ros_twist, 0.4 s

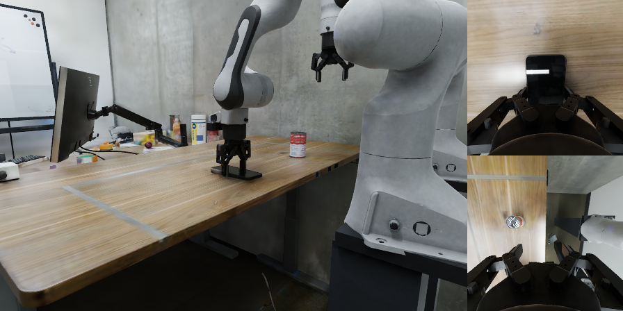R 325 -255 309, -2 -1 -100, -100 -1 2, 85. L 486 99 14, 0 1 -100, -3 -100 -1, 77. Camera -109 817 256, 63 -75 -20, -77 -64 0

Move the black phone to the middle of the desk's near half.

right_twist: {linear: {x: 0.000, y: 0.000, z: 0.000}, angular: {x: 0.00, y: 0.00, z: 0.00}}
right_gripper: {position: 0.085}
left_twist: {linear: {x: 0.001, y: -0.001, z: 0.001}, angular: {x: 0.00, y: 0.00, z: 0.00}}
left_gripper: {position: 0.036}
